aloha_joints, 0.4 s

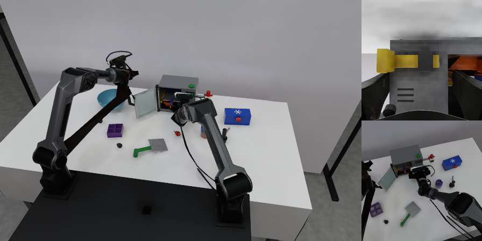R joints 27 152 -95 54 -37 -34, 576 -70 57, 92 -1 -40, 1 100 0, 79. L joints -16 132 -95 -89 -33 67, 613 266 188, 83 32 -46, -40 91 -9, 25. Camera -498 -229 888, 75 13 -65, 18 -98 0
[-0.280, 2.306, -1.661, -1.551, -0.573, 1.161, 0.25, 0.467, 2.654, -1.651, 0.943, -0.639, -0.599, 0.80]

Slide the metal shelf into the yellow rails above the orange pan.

[-0.280, 2.306, -1.661, -1.551, -0.573, 1.161, 0.26, 0.494, 2.630, -1.595, 0.940, -0.662, -0.570, 0.39]
